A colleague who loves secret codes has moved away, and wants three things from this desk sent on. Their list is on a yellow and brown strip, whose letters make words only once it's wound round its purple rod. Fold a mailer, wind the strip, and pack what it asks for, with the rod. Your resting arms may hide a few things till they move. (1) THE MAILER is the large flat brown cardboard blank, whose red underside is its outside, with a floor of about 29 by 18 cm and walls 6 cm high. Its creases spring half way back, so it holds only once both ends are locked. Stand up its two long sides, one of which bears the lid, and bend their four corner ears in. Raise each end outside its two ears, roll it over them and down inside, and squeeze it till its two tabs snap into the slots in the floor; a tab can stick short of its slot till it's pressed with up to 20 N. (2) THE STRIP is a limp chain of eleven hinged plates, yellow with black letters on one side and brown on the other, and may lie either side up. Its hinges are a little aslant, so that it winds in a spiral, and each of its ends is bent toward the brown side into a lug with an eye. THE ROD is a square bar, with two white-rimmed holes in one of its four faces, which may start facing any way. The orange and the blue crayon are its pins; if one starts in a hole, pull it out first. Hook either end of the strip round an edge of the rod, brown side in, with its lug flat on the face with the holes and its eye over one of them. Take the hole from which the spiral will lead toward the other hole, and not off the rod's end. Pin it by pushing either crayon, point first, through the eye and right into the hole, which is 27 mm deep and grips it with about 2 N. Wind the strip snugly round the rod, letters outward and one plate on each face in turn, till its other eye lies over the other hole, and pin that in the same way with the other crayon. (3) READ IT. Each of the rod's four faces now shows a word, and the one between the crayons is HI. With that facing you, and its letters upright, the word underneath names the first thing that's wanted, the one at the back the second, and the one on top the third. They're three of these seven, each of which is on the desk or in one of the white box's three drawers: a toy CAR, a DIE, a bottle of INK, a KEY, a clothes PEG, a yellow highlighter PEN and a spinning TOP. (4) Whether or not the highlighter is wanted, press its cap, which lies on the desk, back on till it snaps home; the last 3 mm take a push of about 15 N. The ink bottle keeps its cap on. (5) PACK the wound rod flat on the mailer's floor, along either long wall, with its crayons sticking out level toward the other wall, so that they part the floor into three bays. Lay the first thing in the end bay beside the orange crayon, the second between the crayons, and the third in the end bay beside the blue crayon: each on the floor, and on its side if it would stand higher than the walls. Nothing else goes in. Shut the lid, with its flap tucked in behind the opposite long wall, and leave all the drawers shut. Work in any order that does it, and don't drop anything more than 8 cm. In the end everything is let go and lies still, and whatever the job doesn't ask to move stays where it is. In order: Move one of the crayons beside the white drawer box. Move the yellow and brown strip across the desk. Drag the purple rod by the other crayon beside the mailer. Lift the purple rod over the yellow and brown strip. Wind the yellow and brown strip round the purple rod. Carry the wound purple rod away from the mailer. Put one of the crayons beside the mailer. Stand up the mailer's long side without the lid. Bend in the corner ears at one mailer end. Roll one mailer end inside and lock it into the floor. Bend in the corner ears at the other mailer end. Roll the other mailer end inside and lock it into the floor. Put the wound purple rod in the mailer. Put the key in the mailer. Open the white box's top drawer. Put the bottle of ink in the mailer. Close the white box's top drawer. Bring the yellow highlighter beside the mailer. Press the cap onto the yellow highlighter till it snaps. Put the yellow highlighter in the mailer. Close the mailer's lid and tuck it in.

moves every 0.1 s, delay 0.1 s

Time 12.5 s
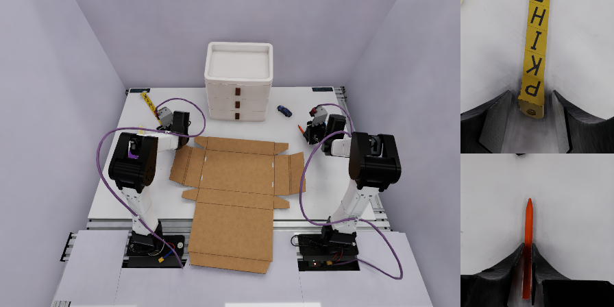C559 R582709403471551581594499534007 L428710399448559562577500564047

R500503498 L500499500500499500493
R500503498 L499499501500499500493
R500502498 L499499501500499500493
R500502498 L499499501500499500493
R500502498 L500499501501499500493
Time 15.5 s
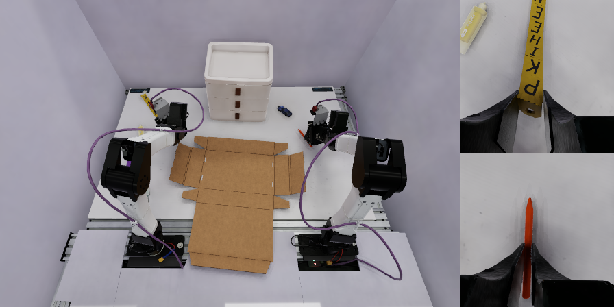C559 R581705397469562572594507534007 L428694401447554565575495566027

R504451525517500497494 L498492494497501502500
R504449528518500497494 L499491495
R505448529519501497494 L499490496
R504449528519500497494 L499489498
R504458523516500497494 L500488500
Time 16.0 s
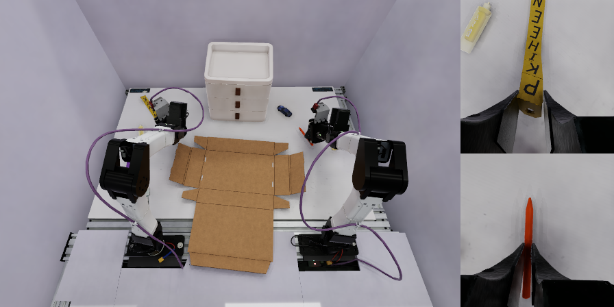C559 R581701398469561573594506534007 L428694399446555564576498565027

R503473517512501498494 L500489501
R502490510506500499494 L500493501
R501501504
R502505501
R500506500 L500503500
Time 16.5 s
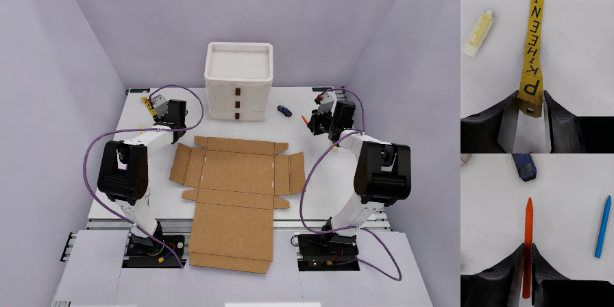C559 R582691403470551581594500535007 L427691400446554565576497565027

R500507499 L500502501
R500507499 L500502500
R501507499 L500502500
R501507499 L500502501
R500507499 L500502500
R500505499 L500502500
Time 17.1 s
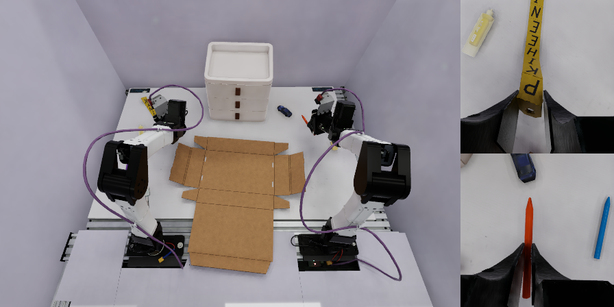C559 R582691403470552580594500535007 L427691400446554565576497565027

R500503499 L501502500
L501502500
L500502500
L500502500
L500502500
L500502500
R490501497 L500494500501500501500
R480502494499498500494 L500486500502500501500
R460504489499495499494 L500468499505500502500
R439505483498492500494 L500450499507500503500
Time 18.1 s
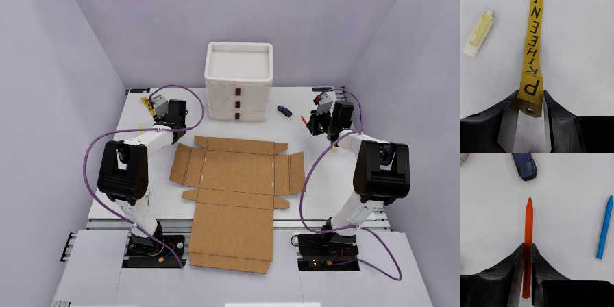C559 R580692403470552580594500535007 L428690400446554565576497565027

R427505478498491500494 L500432498509500503500
R425501477500492501494 L500423498510499503500
R428495482502494501494 L499425495509499504500
R430492486503495501494 L498433491507499505500
R429492493503496502494 L498439489505499505500
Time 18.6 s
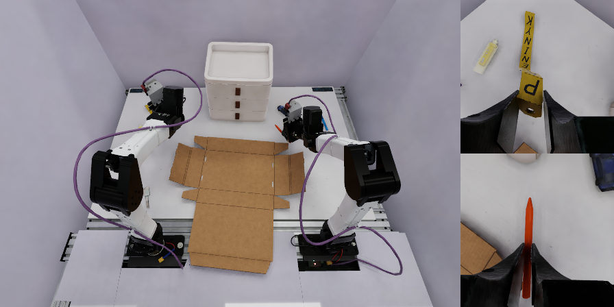C559 R548697395458557571586499552007 L429665401445543572576490564027

R429493499503497502494 L498440488504500505500
R429494509503499502494 L498436488505500505500
R428496517503500502494 L499435487506500505500
R430498522502502502494 L499435486506499505500
R431499524501503503494 L499435486506499505500
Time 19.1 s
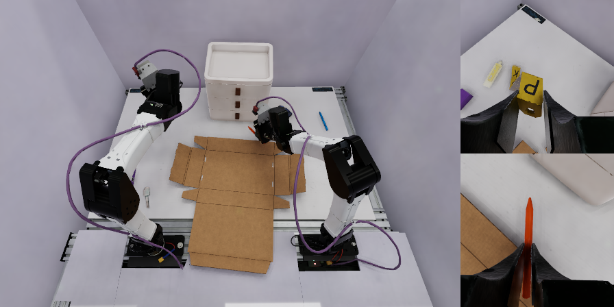C559 R521697396452556568581498559007 L430645400444534575577488563027

R433500525501505502494 L499437486506499505500
R434502524500506502494 L498438485505500505500
R434504523499506501494 L498444484504500505500
R434506522498507501494 L498449485504500504500
R436506522498508501494 L498463486502500504500
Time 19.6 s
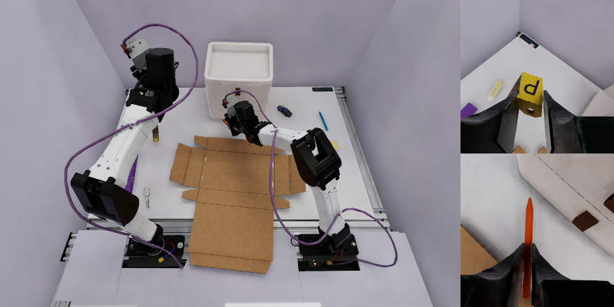C559 R492697407451552570581497559007 L431621398442524578577484562027

R437508521498508501494 L498476489500500503500
R459517513497507500494 L498488492499500503500
R481525506496506499494 L498494494
R501532501495505498494 L499497495
R504528503497505499494 L499497496
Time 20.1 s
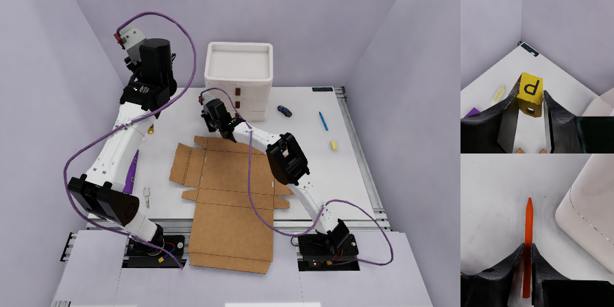C559 R471703413453552571582498557007 L431614396441521578577485562027

R502518505499504500494 L500497496
R501510506500504502494 L500497496
R499502506502503503494 L500497496
R500501505501503503494 L499496497
R500503505501503503494 L499496497
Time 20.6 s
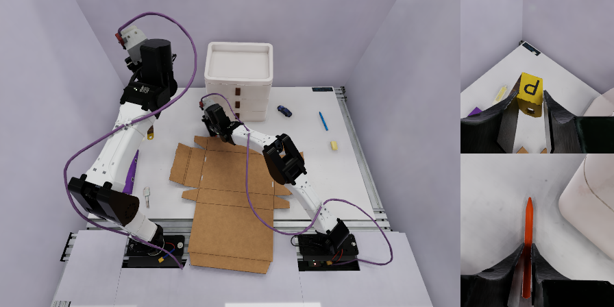C559 R471709413454554570583497556007 L431614395441521578577487562027

R500504505501503502494 L499496498
R500504505501503502494 L501498500
R501504504501503502494
R501504504501503502494
R502504503500503502494
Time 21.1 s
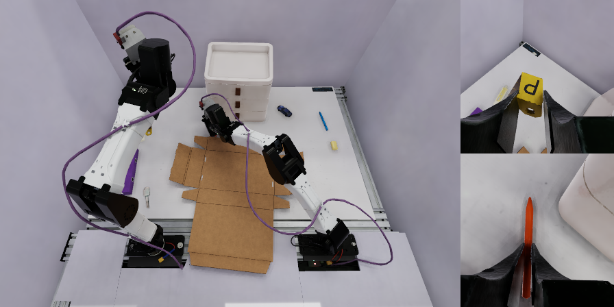C559 R471709413454553571583497556007 L430613394441521578577486562027

R502504503500503501524
R502504502500503501524
R502504501500502501521 L501501502
R501504500 L501501502
R501504499 L501501502
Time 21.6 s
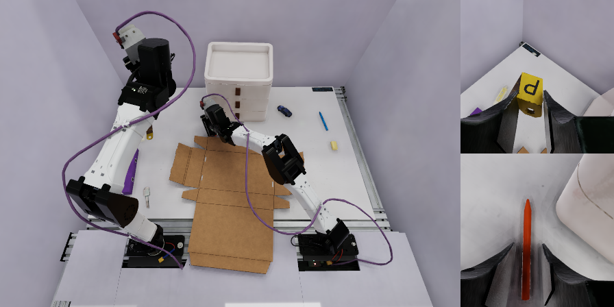C559 R471709414455552573584498554029 L430613394441521578577486562027

R502504499 L501502501
R502504498 L501503501
R502504498 L501503502
R502504498 L501503501
R503504498 L501503501
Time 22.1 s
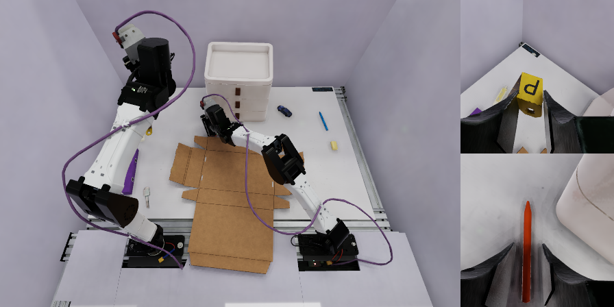C559 R471709415455551573585499553029 L430612394441520578577485562027

R502504497 L501503501
R503504497 L500503501
R502504497 L500503501
R502503497 L500503501
R503504497498500498500 L501503501
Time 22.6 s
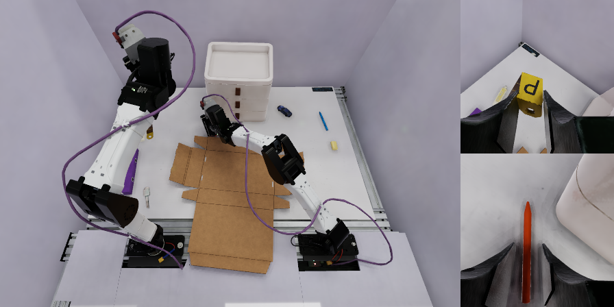C559 R471709415454550573585499553029 L431612394441520578577485562027

R503504497498500498500 L500502501
R502504497498500498500 L500502501
R502504497498500498500 L500502501
R502503497498500498500 L501502501
R503504498498500498500 L500502501
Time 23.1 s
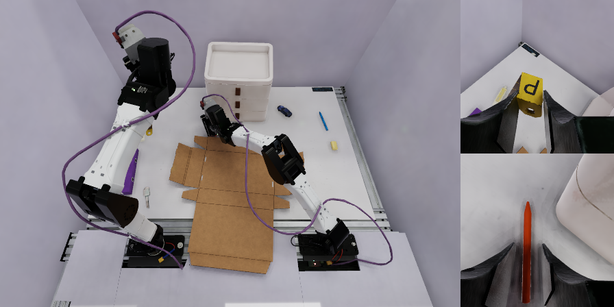C559 R471709415454550573585499553029 L431612394441521578577485562027

R502504497498500498500 L500502501
R502503498 L500502501
R502503498 L501502501
R502502498 L501502501
R502502498 L500502501
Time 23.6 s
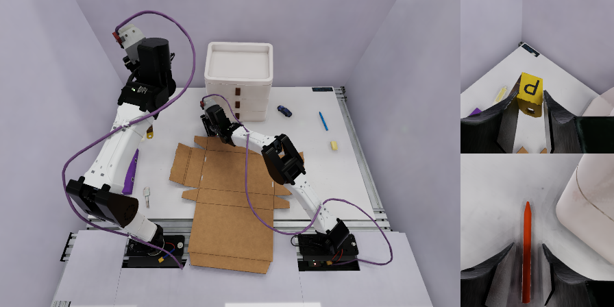C559 R471709415454550573585499553029 L431613395441521578577486562027

R502502498
R501502499
R501502499
R501502499
R501502499
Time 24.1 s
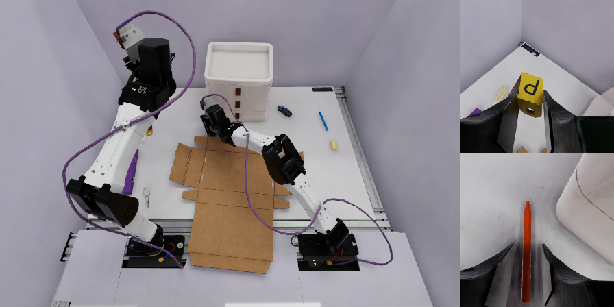C559 R471709414455551573585499553029 L431613395441521578577486562027

R501502499
R501502499
R501502499
R501502499
R501502499
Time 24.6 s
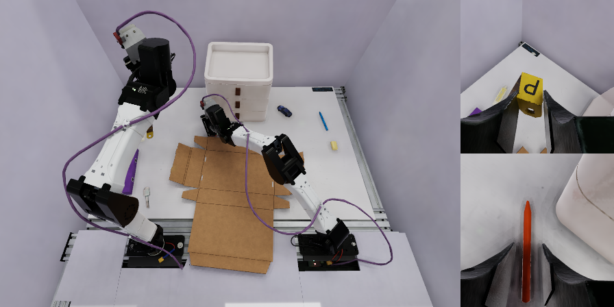C559 R471709414455551573585499553029 L431613395441521578577486562027

R501502499
R501502499
R501502499
R501502499
R501502499
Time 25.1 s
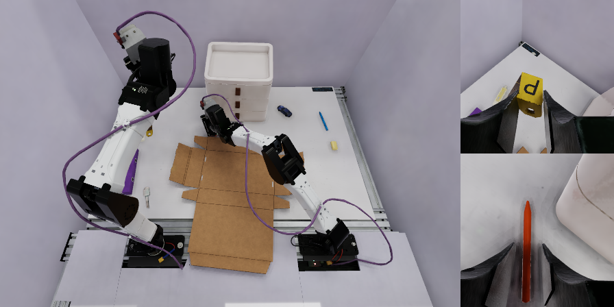C559 R471709414455551573585499553029 L431613395441521578577486562027

R501502499
R501502499
R501502499
R501502499
R501502499
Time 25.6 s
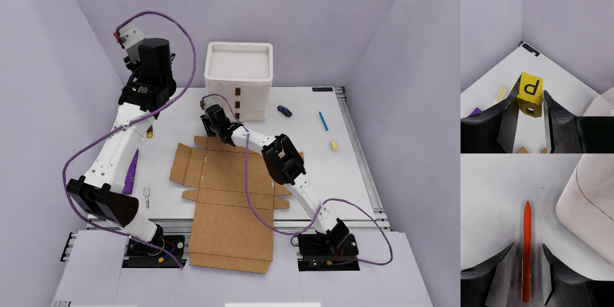C559 R471709414455551573585499553029 L431613395441521578577486562027

R501502499
R501502499
R501502499
R501502499
R501502499
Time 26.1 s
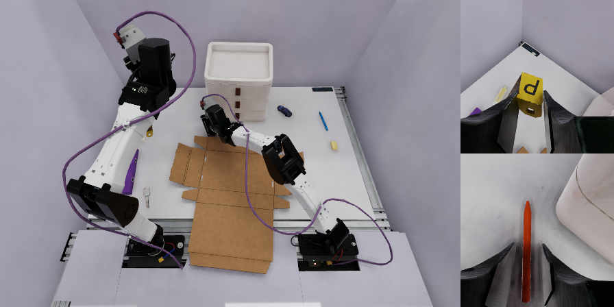C559 R471709414455551573585499553029 L431613395441521578577486562027

R501502499
R501502499
R501502499
R501502499
R501502499
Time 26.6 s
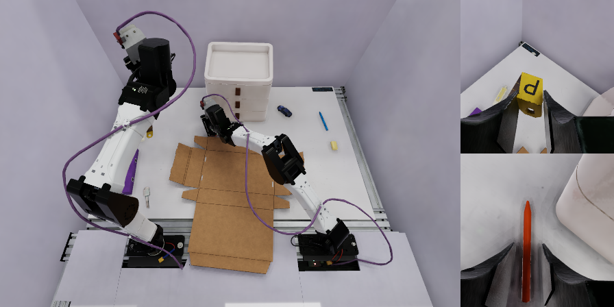C559 R471709414455551573585499553029 L431613395441521578577486562027

R501502499
R501502499
R501502499
R501502499
R501502499
R501502499
R501502499
R501502499
R501502499
R501502499
R501502499
R501502499
R501502499
R504479495 L504500497
R506457490 L507500495
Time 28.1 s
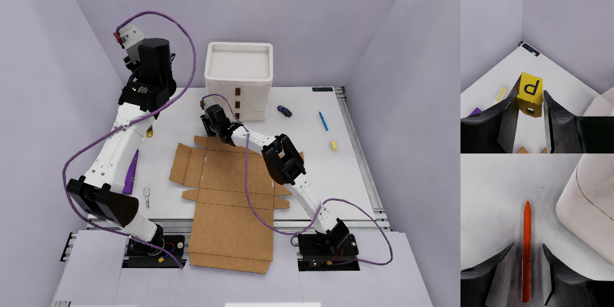C559 R471709414455551573585499553029 L431613395441521578577486562027

R515439491499499499507 L513500491
R519421497502497501507 L516499486
R534418506506498505505 L519498480500500500500
R548421514510500509500 L521498476
R561434516512501509500 L524496469500501500500
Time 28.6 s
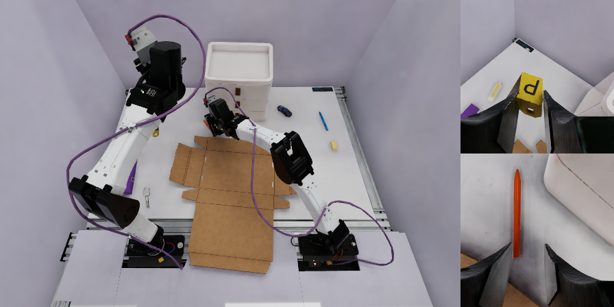C559 R485701407462566565585497553035 L441615393445522581581487558027

R562443519513502510500 L526493464502502499500
R555447523516501511500 L530491458502505499500
R551447523517500512500 L532490456503506499500
R549445525519500512500 L535491455502509499500
R551443526520501511500 L537494455502511500500
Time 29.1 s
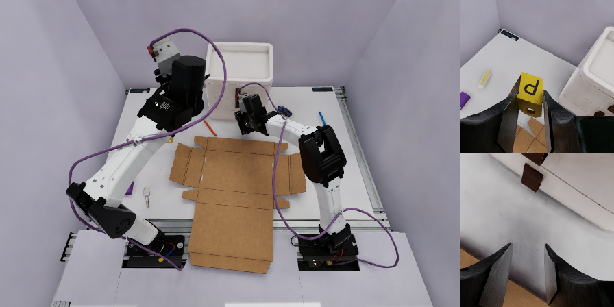C559 R515701406469571564589498545035 L457614382455521587587486548027

R552442528521501510500 L538496455501513500500
R553444528522501509500 L538496456501514501500
R554446528522502509500 L538494457501514500500
R556449527521502508500 L538495458501514500500
R557449528521503507500 L538496460501514500500
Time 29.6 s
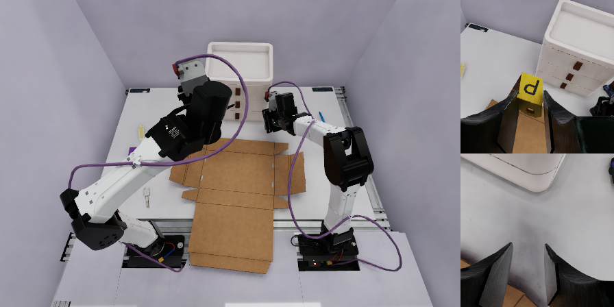C559 R546699406475570567594501535035 L480613364481520596596485522027

R558449528522503505500 L538497461501514501500
R559450528522503504500 L538497462501512501500
R560451527522503503500 L538496463501510500500
R561452528522503502500 L537496466501507500500
R563453528522503501500 L538495470501505500500
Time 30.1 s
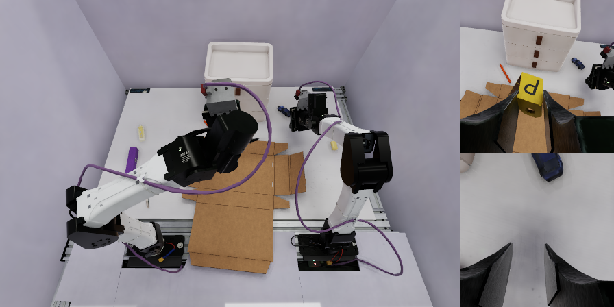C559 R574698407482568571598503522035 L501613348503519598599485500027

R564454528522503500500 L535498474
R566455528521503499500 L531500476501499500500
R566461528521503499500 L524508480502496500500
R566467529521503498500 L518515483502495501500
R550481532521500497500 L508524491502494501500
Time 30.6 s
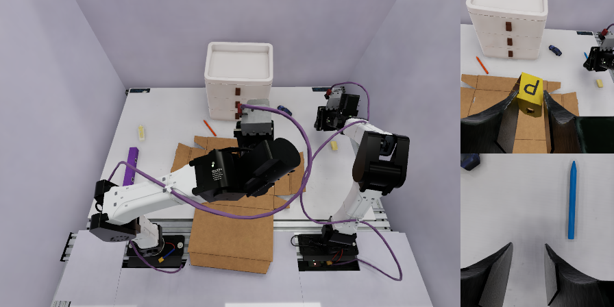C559 R601697406491566574600505508035 L518617337511520598599485492027

R534496534520496496500 L501528497502494500500
R515497535520493495500 L495533505502494500500
R505492533520492495500 L495533509503495498500
R501481530520493495500 L496521517502496495500
R502473529519494495500 L497509525501496493500
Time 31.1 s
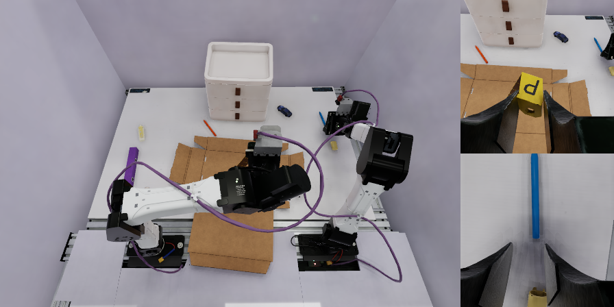C559 R609706407491565575600506507035 L521634336508521597599492494027

R503470529518495495500 L500499534500496494500
R503471527517495495500 L504499538498498496500
R503472527517495496500 L509505539497500499500
R503472526517495496500 L514512540496501501500
R504473525516496496500 L517513542495501502500
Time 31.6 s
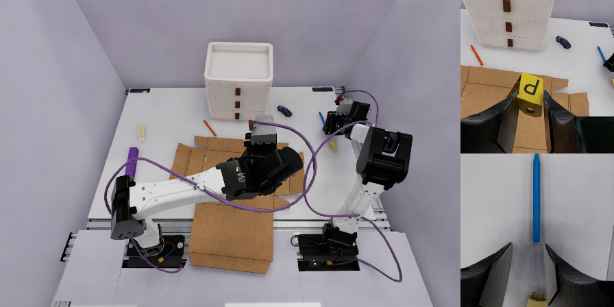C559 R608705409489562578599505510035 L522639350504523597599487499027

R505476522514498496500 L517509542496502501500
R506479519512499496500 L517508543496502500500
R506483516510500497500 L516509544496502500500
R505486513508500498500 L517512545495501500500
R504489509505501498500 L517516546495501500500
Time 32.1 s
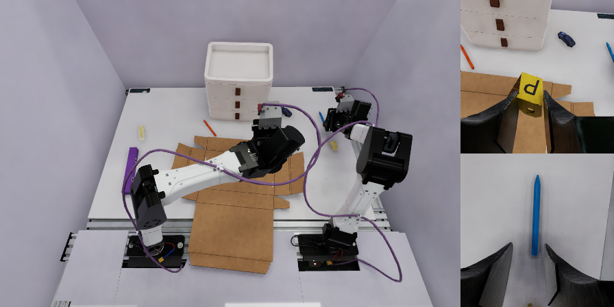C559 R609701413488555582599502513035 L527647364503530595599490500027

R503491506503501499500 L516522545495501501500
R501494504 L514527544495502502500
R501497501 L514531542497502501500
L513533540
L513533538
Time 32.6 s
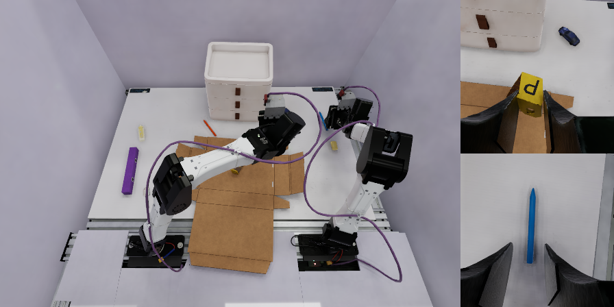C559 R610699415489552585599500513035 L532660380502537593600492501027

L513532537
L513533537502501498500
R500501498 L513535537502501498500
L512535537502501498500
L512533536502500497500
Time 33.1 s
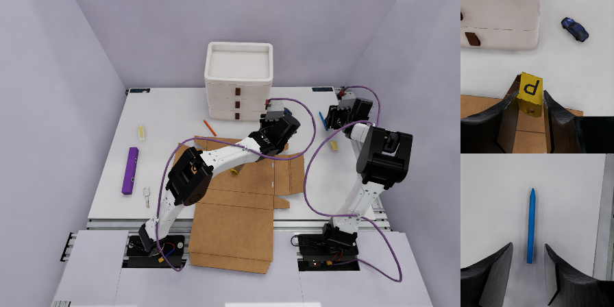C559 R610699415489552585599500513035 L536682392502540592600494500027

L512529536503500496500
L512526536503500496500
L511522533503500496500
L510519530503501497500
L508514526503501497500
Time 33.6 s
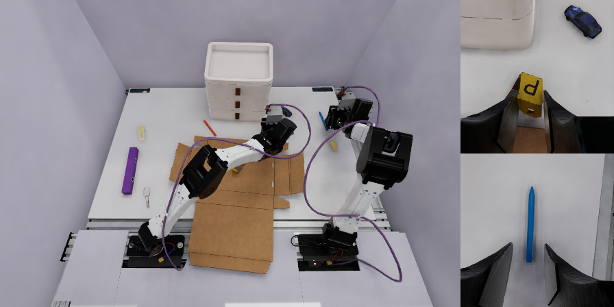C559 R610699415489553584599500512035 L540698402502540592600493501027

L507512522503501498500
L505507519503500498500
L504501517503500498500
L502501512
L500500509
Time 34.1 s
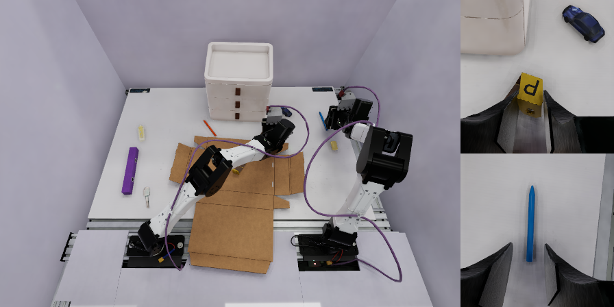C559 R610699415489553584599500512035 L542702406503538592600491500027

L500499507
L499499507
L499499507
L499499507
L499498506
L498497505
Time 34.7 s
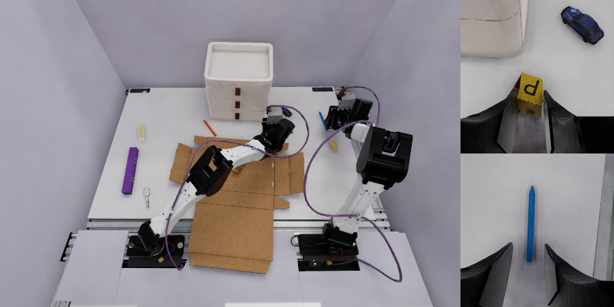C559 R610699415489553584599500512035 L542703407504538592600491500027

L498497503
L498497502
L499498500
L500498500
hold
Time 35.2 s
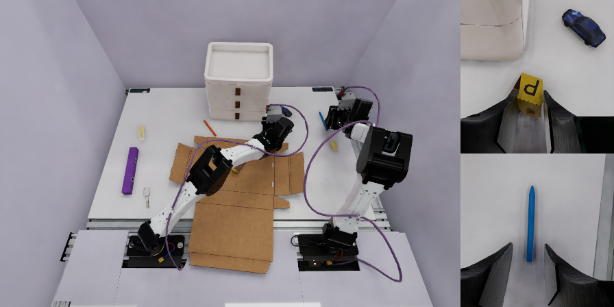C559 R610699415489553584599500512035 L542703409503538593600491500027

hold
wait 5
R499504504500499500492 L500503499
R499508508500499500492 L500506499
R499515514501499500494 L500506499500500500519
R499523521 L500506499500500500519
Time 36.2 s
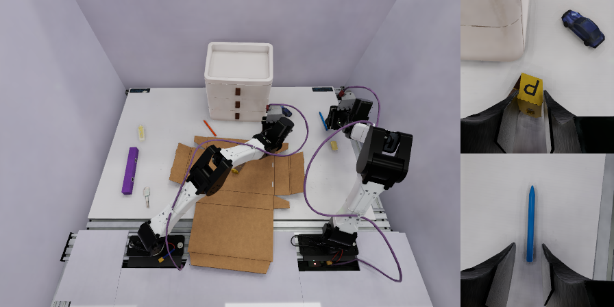C559 R610699415489553584599500512028 L542702409503538593600491500028

R499529524 L500505499500500500516
R497533524 L500505499
R496527519 L500506499
R497517517 L500506499
R499511514 L499494496
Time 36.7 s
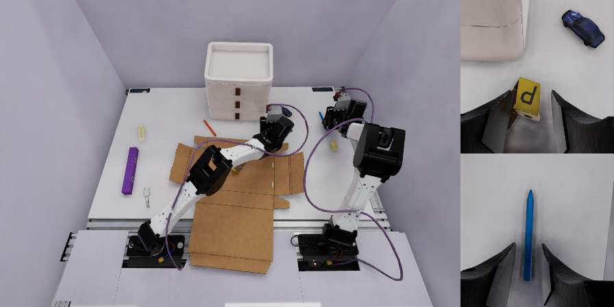C559 R609706420489553584599501513028 L542702409504538593600491500045

R500511511 L499482494
R500514509 L499463489
R499517507 L500442485
R499518506 L480441475498504502517
R499517506 L459441470496508504517
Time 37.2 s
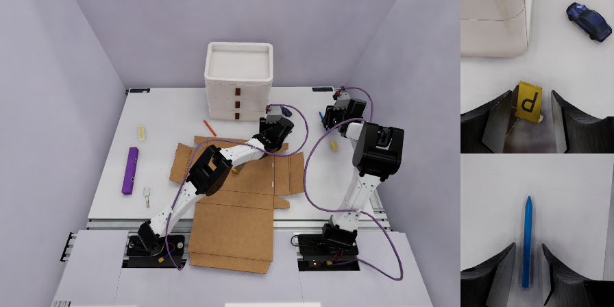C559 R610706421489552585599500513028 L540702406502541591600496500050

R499516506 L443448464495512505512
R499516506 L442455467495515504500
R499516505 L441466473496516503500
R498516505 L441477473495517504500
R498514504498500500472 L443481469495518504500
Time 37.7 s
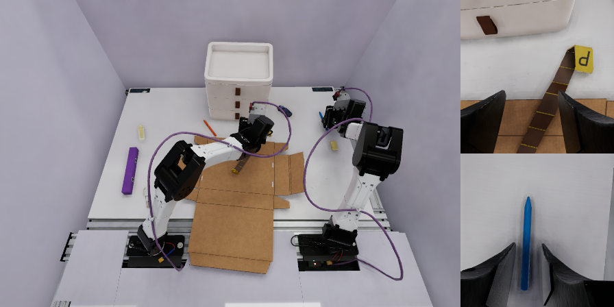C559 R610708422489552585599500513028 L514693391508553585599506487062

R499507504499500500472 L445479468495518503500
R498505501499500500482 L446477468496518502500
R498505498498500500494 L446477468496517501500
R499505497498500500494 L444482467496516501500
R499505497498500500494 L443487464495516502500
